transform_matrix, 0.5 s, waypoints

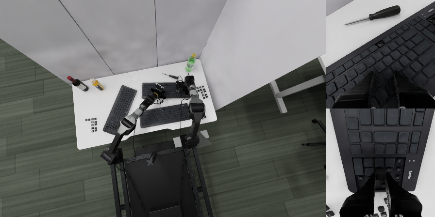R 424 -367 44, 0 0 -100, 98 -19 0, 15. L 456 -167 25, 46 -48 -75, -72 -70 0, 32. Camera 49 -102 1230, 20 -4 -98, -19 -98 0
right matrix: 0.186 0.982 -0.001 0.424 0.982 -0.186 -0.002 -0.367 -0.002 -0.001 -1.000 0.044; gripper: 0.015
left matrix: 0.521 -0.718 0.463 0.456 -0.533 -0.696 -0.480 -0.167 0.667 0.003 -0.745 0.025; gripper: 0.032

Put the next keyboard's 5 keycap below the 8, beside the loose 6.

right matrix: 0.054 0.998 -0.016 0.392 0.998 -0.055 -0.012 -0.454 -0.013 -0.015 -1.000 0.049; gripper: 0.011
left matrix: 0.532 -0.720 0.446 0.455 -0.552 -0.694 -0.462 -0.164 0.642 0.000 -0.767 0.018; gripper: 0.031
